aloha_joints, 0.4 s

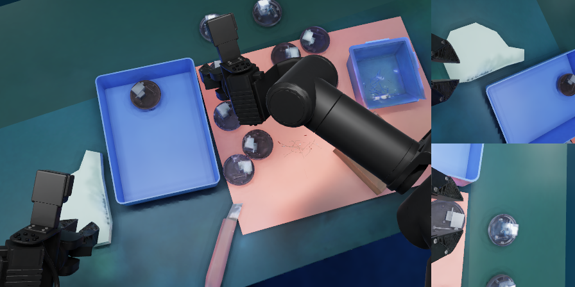R joints -60 -21 69 -79 -94 43 -46, 584 12 47, 55 21 -81, 36 -93 0, 42. L joints -36 104 -54 -158 129 28 56, 237 249 141, 33 -6 -94, -17 -98 0, 25. Camera 148 18 1046, 26 0 -97, 1 -100 0
[-0.631, 1.808, -0.940, -2.751, 2.253, 0.492, 0.971, 0.23, -1.052, -0.360, 1.208, -1.376, -1.638, 0.749, -0.803, 0.39]

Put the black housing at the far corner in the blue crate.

[-0.631, 1.808, -0.940, -2.751, 2.253, 0.492, 0.971, 0.24, -1.054, -0.335, 1.226, -1.320, -1.606, 0.732, -0.762, 0.00]
